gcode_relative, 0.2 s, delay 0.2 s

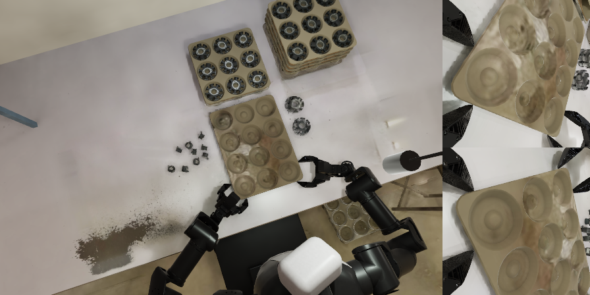R 374 -235 11, 28 65 -71, 92 -40 -1, 92. L 372 61 19, 35 -62 -70, -87 -49 0, 92. Camera 334 166 1464, 18 -6 -98, -31 -95 0

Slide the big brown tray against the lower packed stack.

T1 G91 G1 X3.5 Y0.7 Z0.2
T2 G91 G1 X4.3 Y0.1 Z-0.1 A-0.2 B0.0 C-0.5 S92.4
